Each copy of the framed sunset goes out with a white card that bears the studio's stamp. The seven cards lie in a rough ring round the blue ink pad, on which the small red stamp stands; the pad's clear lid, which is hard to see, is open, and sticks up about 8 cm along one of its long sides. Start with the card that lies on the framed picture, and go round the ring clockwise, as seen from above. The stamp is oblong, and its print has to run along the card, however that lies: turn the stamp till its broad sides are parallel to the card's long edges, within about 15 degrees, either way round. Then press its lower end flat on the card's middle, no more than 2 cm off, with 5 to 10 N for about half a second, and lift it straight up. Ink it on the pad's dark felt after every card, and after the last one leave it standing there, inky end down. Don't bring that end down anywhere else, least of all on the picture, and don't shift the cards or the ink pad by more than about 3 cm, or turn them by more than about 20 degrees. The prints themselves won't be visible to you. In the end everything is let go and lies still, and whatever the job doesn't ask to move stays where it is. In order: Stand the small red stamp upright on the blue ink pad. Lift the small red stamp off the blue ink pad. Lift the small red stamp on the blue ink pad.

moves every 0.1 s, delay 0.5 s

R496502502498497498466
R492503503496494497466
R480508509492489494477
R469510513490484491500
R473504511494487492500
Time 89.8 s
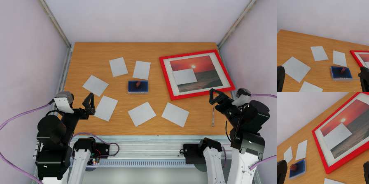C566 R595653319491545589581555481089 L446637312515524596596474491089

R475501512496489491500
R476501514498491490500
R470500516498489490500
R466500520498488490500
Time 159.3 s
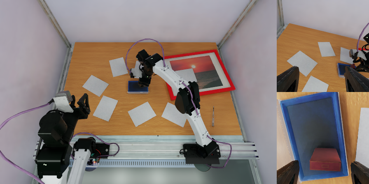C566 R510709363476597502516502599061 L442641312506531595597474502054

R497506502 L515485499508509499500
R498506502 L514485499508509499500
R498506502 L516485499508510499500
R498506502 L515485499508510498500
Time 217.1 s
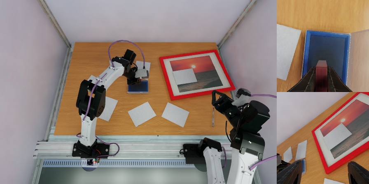C566 R595653318491545589581555480054 L507706361548588504508500400010

hold
hold
hold
hold
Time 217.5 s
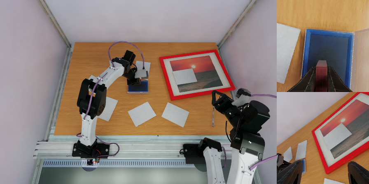C566 R595653318491545589581555480054 L507708362548587502508498400010

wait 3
L501510500
L501518499
L500520498499500501500
L499517498499500502500
L497515497498500504500
L494520493496500506500
L490528488493500508500
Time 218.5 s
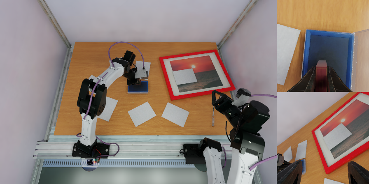C566 R595653318491545589581555480054 L507710362549587502507498400010

L487535484491500511500
L487535484491500510500
L487535484491500510500
L487534484491500510500
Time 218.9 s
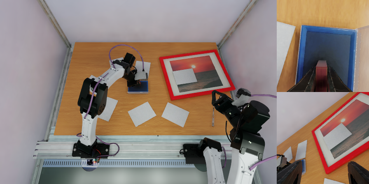C566 R595653318491545589581555480054 L507713361549587501507497400010

L487534484491500511500
L492523490495500507500
L497511496498500504500
L500489499500500502500
L502468502502499500500
L490464501502491500500
L479462501503484500500
L465465498503478500500
L455469498504474501500
L461475503505477501500
L462481502506477502500
L462484499506478502500
L465486497505480502500
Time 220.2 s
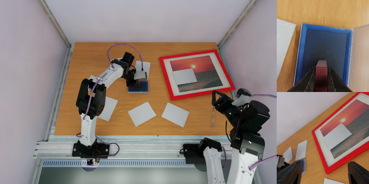C566 R595653318491545589581555480054 L503709359549587503515495401010

L462483496506478502500
L461483496507477501500
L465486493507479502500
L464487490506478502500
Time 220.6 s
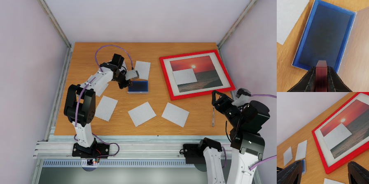C566 R595653318491545589581555480054 L491706356547588512535494406010

L464487489507477502500
L467489489506479502500
L466490485506478503500
L468490484506477503500
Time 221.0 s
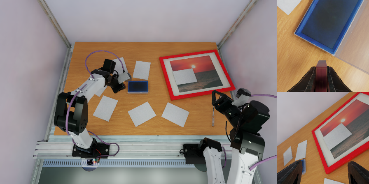C566 R595653318491545589581555480054 L479706351543588520551494414010

L471492484506479503500
L470493481505477503500
L470493480506476503500
L473495481505477503500
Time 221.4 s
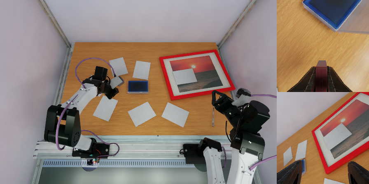C566 R595653318491545589581555480054 L470705344539588528565496424010

L475496481504477503500
L479496486504478503500
L480499486503479503500
L483499489503482503500
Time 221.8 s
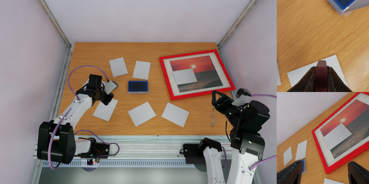C566 R595653318491545589581555480054 L463706335532588536577498436010

L487501494502486502500
L490504498501489502500
L493507500501492502500
L494506503502493502500
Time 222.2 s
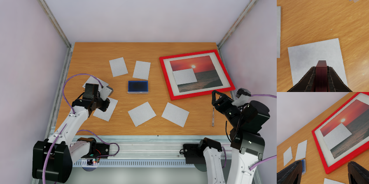C566 R595653318491545589581555480054 L458706328525587542587499450010

L495505505503494502500
L495504506503494502500
L496505506502495502500
L496502506502495503500
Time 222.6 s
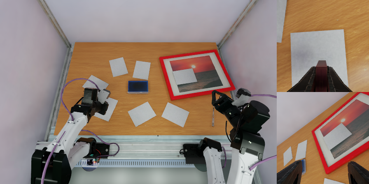C566 R595653318491545589581555480054 L456708325521588542591498458010

L496500507503496503500
L496497507504496503500
L496497507504496503500
L496497506503496503500
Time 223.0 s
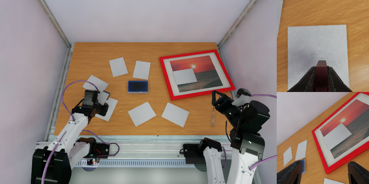C566 R595653318491545589581555480054 L456711324521588542592497460010

L496496506503497503500
L496496506503497503500
L496496506503497503500
L496496506503497503500
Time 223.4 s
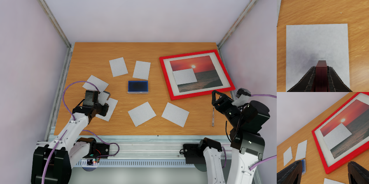C566 R595653318491545589581555480054 L456712324521588542592497461010

L496496506503497503500
L496496506503497503500
L496496506503497502500
L497496505503498502500
L498496504
L499497503
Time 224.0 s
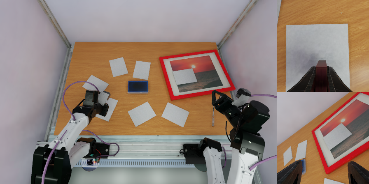C566 R595653318491545589581555480054 L455712324520588542592497461010

L500497503
L500497502
L500497502
L500497502
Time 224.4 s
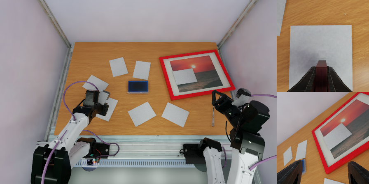C566 R595653318491545589581555480054 L455712325518588544593500463010

L500497502
L500497502
L500497502
L500497502
L500497501
L500498501
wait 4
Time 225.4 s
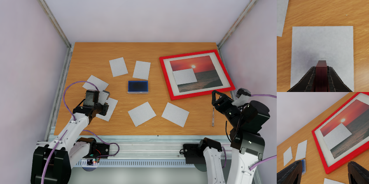C566 R595653318491545589581555480054 L454712325517588545593501463010

L500510502
L501520503499499499500
L500523500
L499521495496499500500
L498516490494500501500
L497515486492500501500
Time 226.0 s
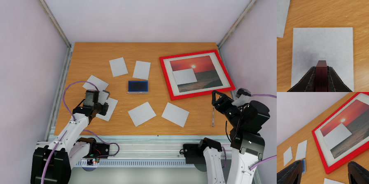C566 R595653318491545589581555480054 L454711326517587546593501463010

L496520478489500502500
L495525471485500503500
L495525471485500503500
L495524471486500502500
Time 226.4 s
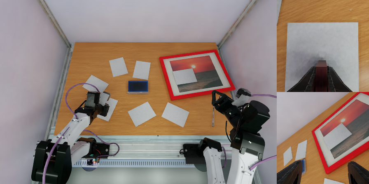C566 R595653318491545589581555480054 L454716325517588544593500464010

L495524471486500502500
L495524471486500502500
L497516482491500501500
L499508493496500500500
L500488499499501500500
L501468504501501500500
L506463514501509500500
L511461526502517500500
L518476531499523500500
L522490529495525501500
L521496523495522500500
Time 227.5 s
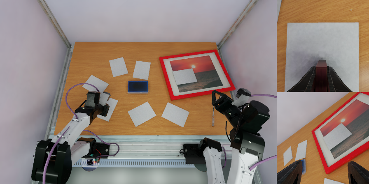C566 R595653318491545589581555480054 L454715325517589543593500464010

L525494524497523500500
L529491525498524499500
L529492524498522499500
L533493524498523499500
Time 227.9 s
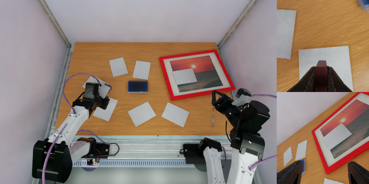C566 R595653318491545589581555480054 L458705336522587544587502451010

L535494521497523499500
L534495517497522499500
L538495516497523499500
L539496513497523499500
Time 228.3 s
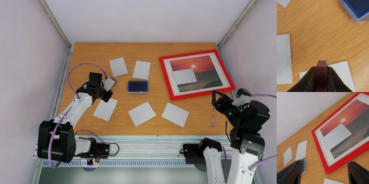C566 R595653318491545589581555480054 L465703346529587539577503437010

L537497510496521499500
L540498509496522499500
L542499505496523499500
L538499503496521499500
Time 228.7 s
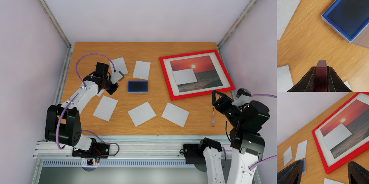C566 R595653318491545589581555480054 L474701354535588534565504424010

L541500501496523499500
L542500498495523500500
L537500498495521499500
L537503494495523499500
